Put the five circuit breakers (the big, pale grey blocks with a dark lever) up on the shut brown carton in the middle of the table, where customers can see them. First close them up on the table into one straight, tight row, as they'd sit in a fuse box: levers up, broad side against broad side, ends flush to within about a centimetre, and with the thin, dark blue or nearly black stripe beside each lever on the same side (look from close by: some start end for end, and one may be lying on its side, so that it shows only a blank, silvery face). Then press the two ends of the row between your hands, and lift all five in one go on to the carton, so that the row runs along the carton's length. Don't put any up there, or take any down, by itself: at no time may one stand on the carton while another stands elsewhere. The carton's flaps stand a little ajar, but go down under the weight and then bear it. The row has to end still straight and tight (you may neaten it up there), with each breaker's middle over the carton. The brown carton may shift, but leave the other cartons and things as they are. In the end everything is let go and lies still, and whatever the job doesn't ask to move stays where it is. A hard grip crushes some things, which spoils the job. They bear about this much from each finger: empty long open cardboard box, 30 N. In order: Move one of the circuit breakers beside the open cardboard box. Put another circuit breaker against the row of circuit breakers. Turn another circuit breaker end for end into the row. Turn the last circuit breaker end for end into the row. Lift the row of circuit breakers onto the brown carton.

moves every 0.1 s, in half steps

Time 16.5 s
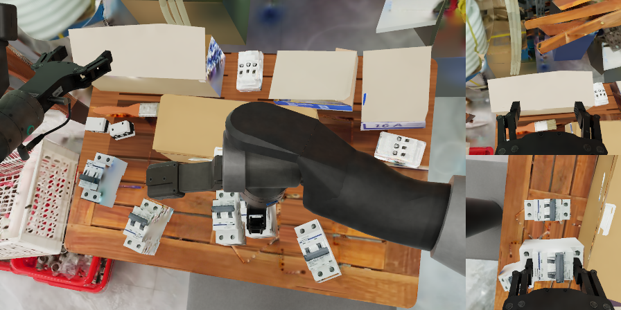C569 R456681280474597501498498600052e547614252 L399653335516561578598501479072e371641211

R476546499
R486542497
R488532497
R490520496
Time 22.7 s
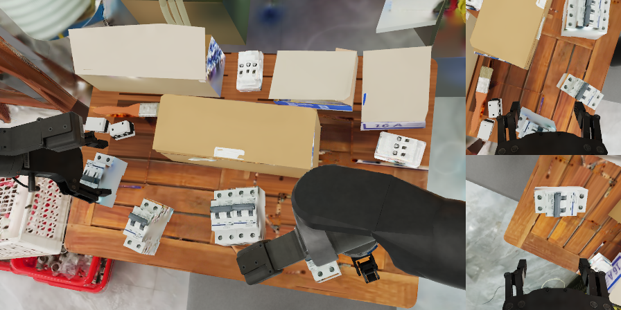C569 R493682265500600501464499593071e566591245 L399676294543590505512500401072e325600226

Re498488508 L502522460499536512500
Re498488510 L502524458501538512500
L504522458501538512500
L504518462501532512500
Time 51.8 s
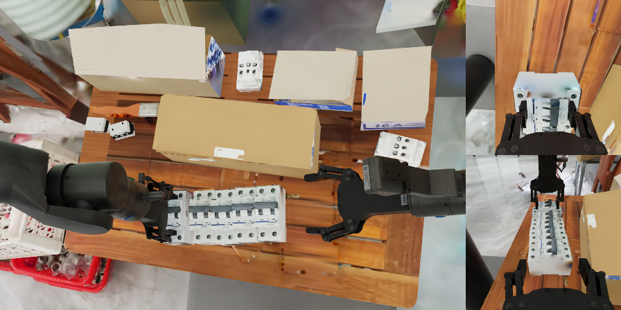C569 R475686280404526500499499600071e561601246 L418699278500600500498500600052e358581282

L508512500
L512506501
L516502501
L508502502
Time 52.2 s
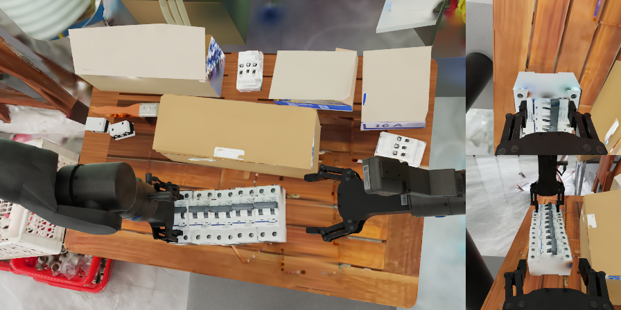C569 R475686280404526500499499600071e561601246 L420700278500600500499500600052e360583283

L508502500
L512502501
L510502502
L504502502e508496506
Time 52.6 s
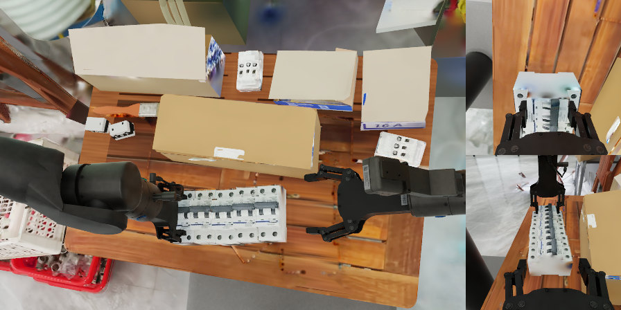C569 R475686280404526500499499600071e561601246 L422700278500600500498500600052e362584283

Le506494504
hold
hold
hold
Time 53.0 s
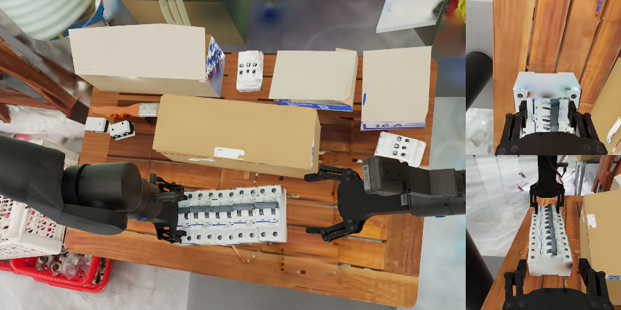C569 R475686280404526500499499600071e561601246 L422701278500600500498500600052e362583284

L502500502500500500522
L502500502500500500522
L502500500500500500519
hold
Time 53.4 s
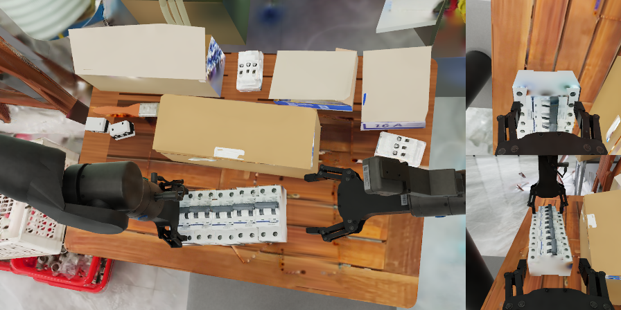C569 R475686280404526500499499600071e561601246 L422700278500600500499500600071e362583284

hold
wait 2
R474510499 L498474500500496502500
R450520498 L498448500500492502500
R442520497 L500452504500482506500
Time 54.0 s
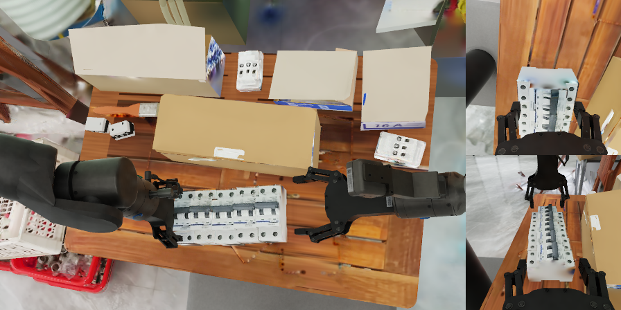C569 R471688280404527500499499600071e559603248 L422696278499600500496500600072e361581283

R452518498 L498472502500476510500e514482507
R468514501 L502488500500482506500e527476515
R484506501e494514494 L498492508500478510500
R496502502e500510490 L494496504499468514500
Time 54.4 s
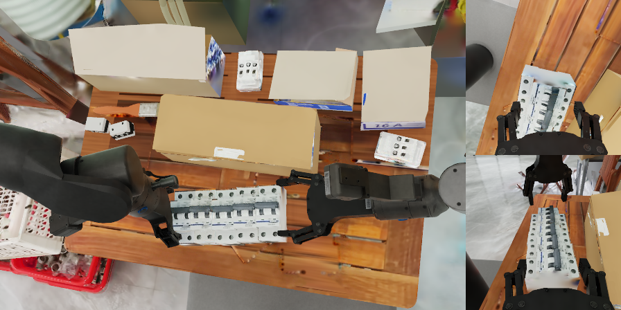C569 R464691280404527499499499600071e555607249 L421692278490599497475500597072e365578285

L498500504497466514500
L498502502495466512500e541482516
L498502504495466512500e541478516
L492498510497466514500
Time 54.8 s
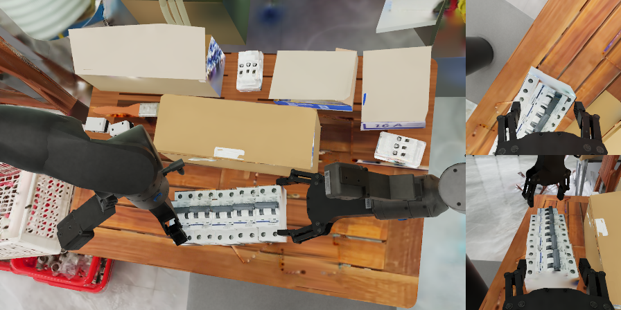C569 R464691280404526500499499600071e556607249 L421692277483598489450501587072e371577288

L494500506495464514500
L496502506495466514500
L496502506493466512500
L494500506490464510500e504510500
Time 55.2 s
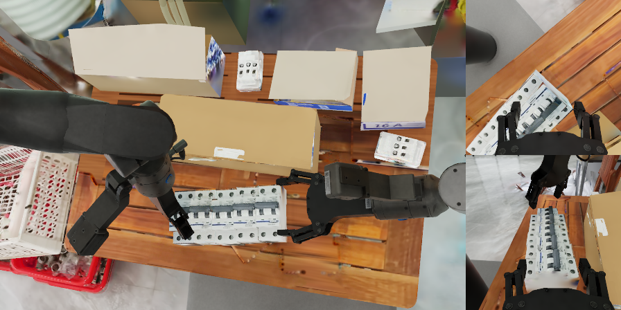C569 R464691280404526500499499600071e556607249 L420691277478595477430501571072e376576289

L494500506490464510500e498514498
L496502502490464508500
L496504502490464508500
L494504502488464509500
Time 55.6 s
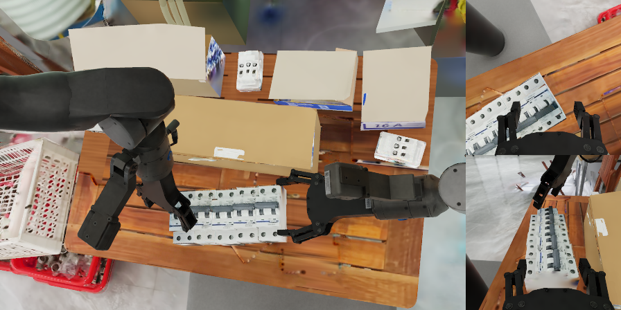C569 R464691280404526500499499600071e556607249 L420691277480591463413501550072e376578289

L494504502486464509500
L494504502486466509500e488522495
L494502502486466507500e482524493
L498502498486462503500
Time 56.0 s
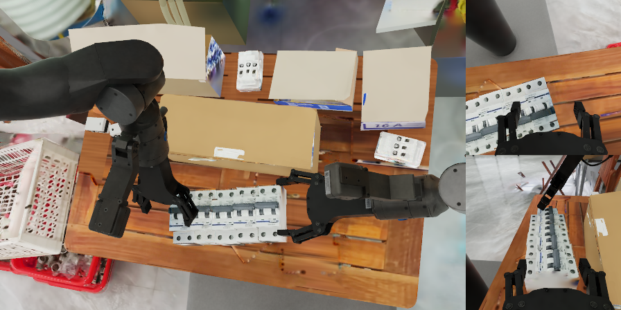C569 R464691280404526500499499600071e556607249 L419691277485586451404500529072e375581288

L496502502486464503500
L492504500486464503500
L490504500486464503500
L490504500486464503500
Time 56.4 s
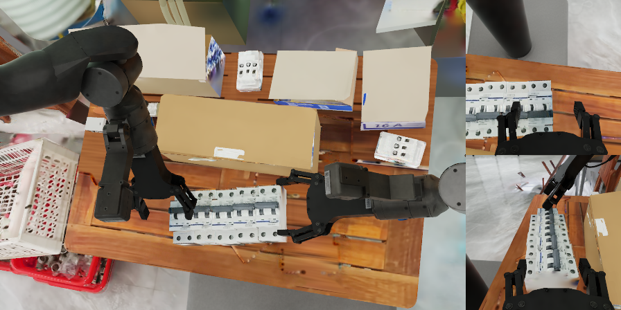C569 R464691280404526500499499600071e556607249 L419691277499580440400501503072e372583287

L492504500486464501500
Re502506492 L492504500486464501500
Re502506492 L492504500484462499500
L492504500484462497500
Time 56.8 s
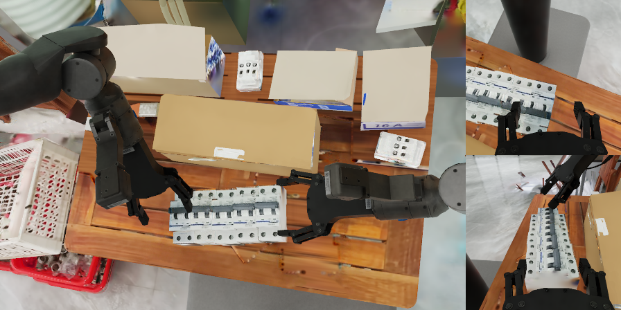C569 R464691280404526499499499600071e556608248 L419691277520572433404501473072e366586285

L490504498486464497500
L492504498486464497500
L494504498486464495500e457522474
L492504498488464495500e455524470
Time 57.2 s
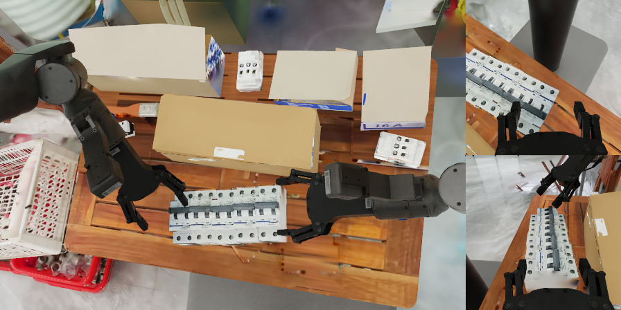C569 R464691280404526500499499600071e556608248 L418691277539564434414500449072e359590280

L496502498488462493500
L496502498488462491500
L496502498488464491500
L494502498490464490500
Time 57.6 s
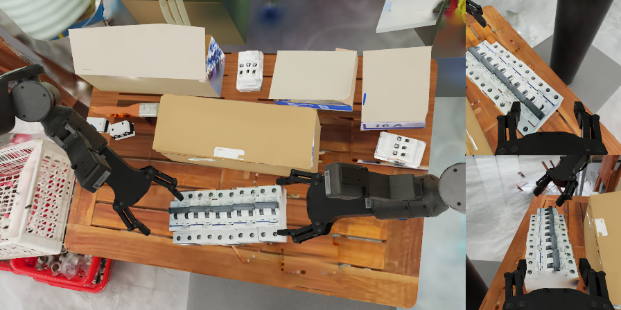C569 R464691280404526500499499600071e556608247 L418691277560555442431500428072e351593274

L496502500489464488500
L494502496489464486500
L494502496491464488500
L494502496491464488500
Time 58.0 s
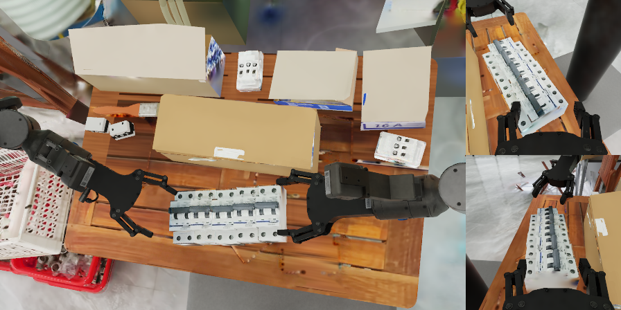C569 R464691280404526500499499600071e556608247 L418691278576547455449500414072e345595269

L498500496491464486500e464520454
L496502496493464486500e466520450
L496500496495462484500
L496500496495462484500
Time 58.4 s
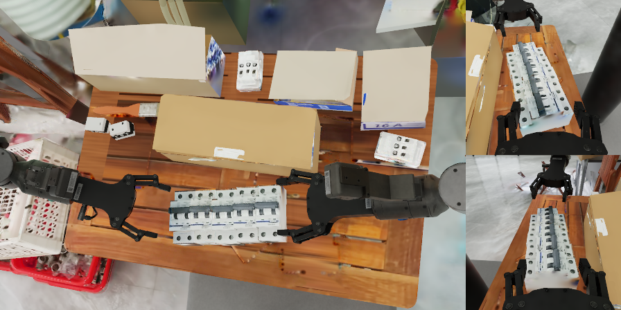C569 R464691280404526500499499600071e556608247 L417691279590537476474501403072e338599260

L496502494495466486500
L496500494495468486500
L496500496497474488500
L496502494498480492500e486516465
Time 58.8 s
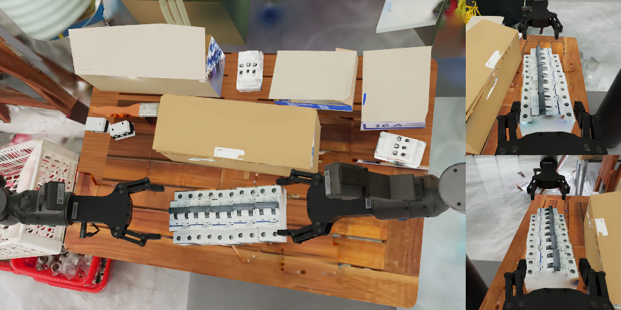C569 R464691280404526500499499600071e556608247 L417691279596527498498500400072e335601253

L500500496498490496500e489512472
hold
hold
hold
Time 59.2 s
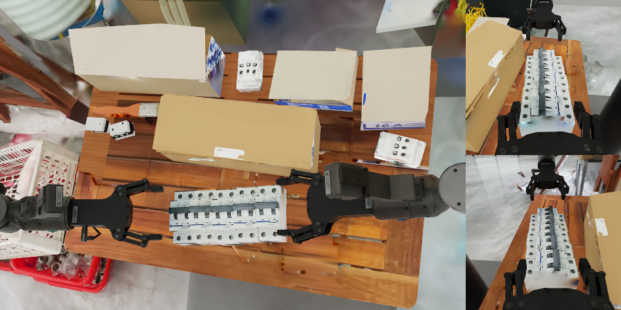C569 R464691280404526500499499600071e555608248 L417691279597526501501500400072e335603251

hold
R486514499 L512516497
R472530499 L526530499
R460534498 L536534500
R464530500 L534530500500502500500
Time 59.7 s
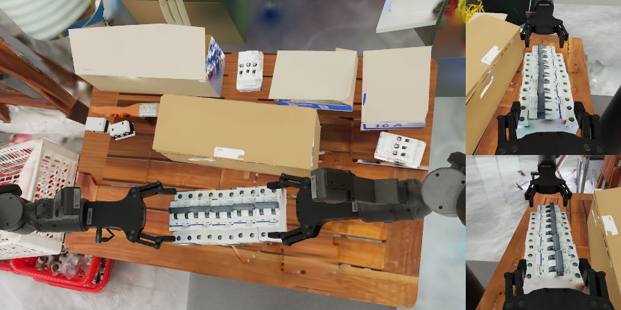C569 R458696279404527499499499600071e551612249 L422696278597526501501499400072e338607252

R476520499 L524520501
R478512501 L522512501e508522490
R476508503 L522508501e505520486
R476504501 L522504503
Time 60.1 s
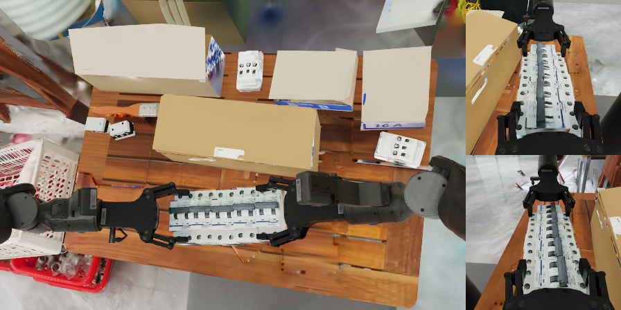C569 R453699279404526499499499600071e548615250 L426699278596526500500499400072e340611251

R486504501 L516502501
R488502503 L514502501
R486502503 L514502501
R484500503 L516500501
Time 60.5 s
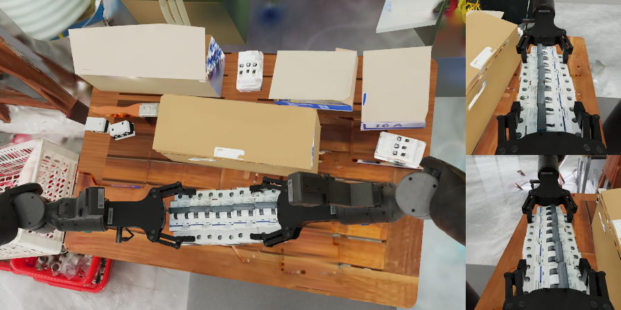C569 R451699279404527499499499600071e547616251 L428699279596526500500499400072e341612251

R488500501e496508494 L514498499e502510490
R488500501e498508494 L514498499e501510488
R486498501 L512498501
R490498500 L506500502
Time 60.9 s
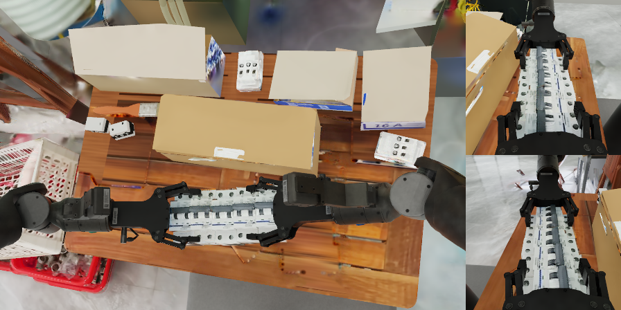C569 R449700279404527500499499600071e546617250 L430699278596526500500499400072e341613250

R492498500 L504500502
R492498500 L504500502
R492496500 L506498502
R492496500 L506498500
R492496500 L506498500
R492496500 L504498500
R492496500 L504498500
R492496500 L506498500
R492496500 L506498500
R492496500 L504498500
R492496500 L504498500
R492496500 L506498500
R492496500500500502460 L506498500500500498460
R492496500500500502460 L504498500500500498460
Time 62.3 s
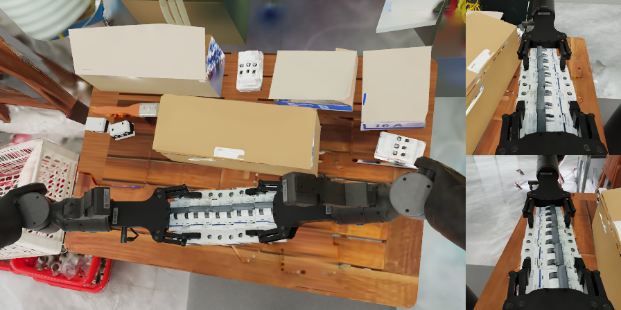C569 R449700280404527500500499600056e546617250 L430699279596526500501499400056e341613250

R492496500500500502460 L504498500500500500460
R492498498500500502460 L506498500500502500460
R492498498500500502460 L504498500500502498460
R494498498500500502460 L504498500500500498460
